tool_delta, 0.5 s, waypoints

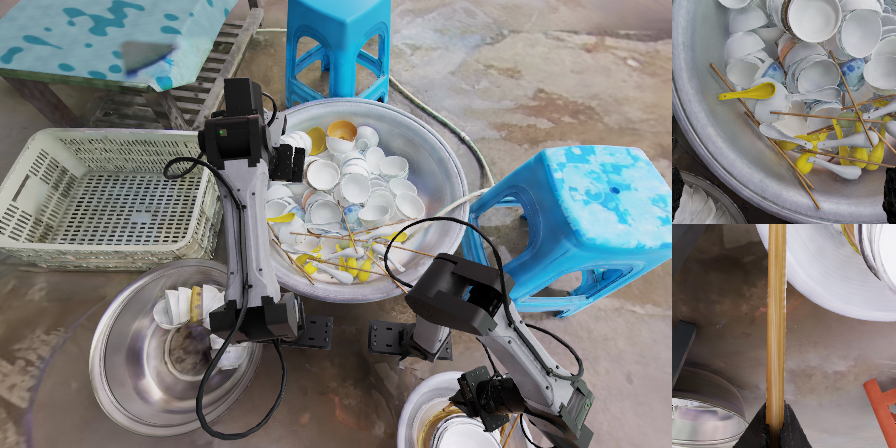R 267 763 -32, -40 91 -8, 28 3 -96, 5. L -120 533 403, 5 88 48, 100 -2 -8, 94. Camera 1101, 1 89 45, 100 -2 0

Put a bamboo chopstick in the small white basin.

R478510528495497523495 L500500500
